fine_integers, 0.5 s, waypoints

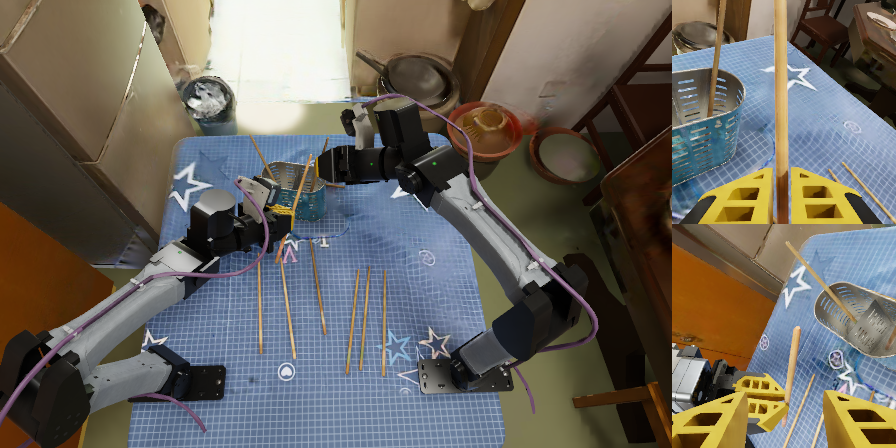R 341 -19 308, 35 78 -51, 45 -62 -64, 36. L 294 61 212, 56 -72 -40, -67 -68 29, 5. Camera -110 -19 920, 47 -2 -88, -3 -100 1
34099,-1868,30803,-21606,-3346,-6656,3565,29442,6076,21238,21051,-6399,11828,507

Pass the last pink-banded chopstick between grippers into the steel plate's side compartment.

34022,-1940,31019,-21559,-3374,-6750,3580,29916,5592,22627,20323,-6675,12337,0
